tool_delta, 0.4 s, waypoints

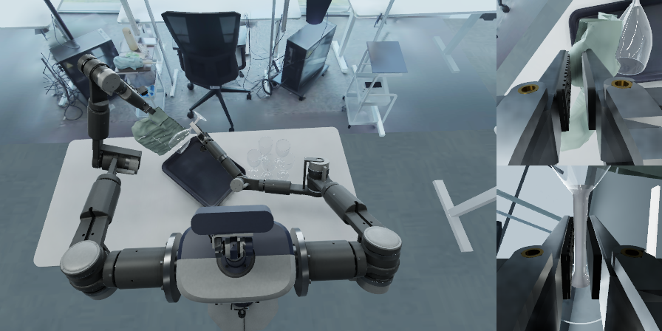R -241 959 725, -66 -30 69, -18 -83 -53, 8. L -386 815 694, 14 93 33, 71 14 -69, 8. Camera 1313, 0 88 48, 100 0 0

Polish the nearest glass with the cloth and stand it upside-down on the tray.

R577448437499514446492 L500500500500500500492
